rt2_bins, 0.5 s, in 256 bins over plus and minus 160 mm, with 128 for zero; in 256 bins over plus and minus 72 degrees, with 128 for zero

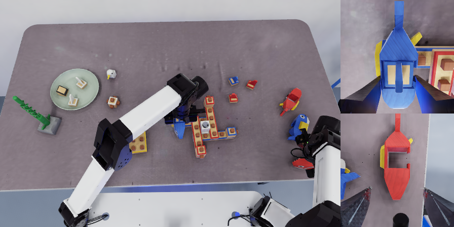R 180 -471 87, 3 -37 -93, -100 -10 0, 64. L 325 -38 63, 0 0 -100, 10 -99 0, 40. Camera 2 5 866, 41 -1 -91, 0 -100 1

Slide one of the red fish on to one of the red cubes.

0 131 117 104 127 126 129 69 128 128 128 128 128 128 255
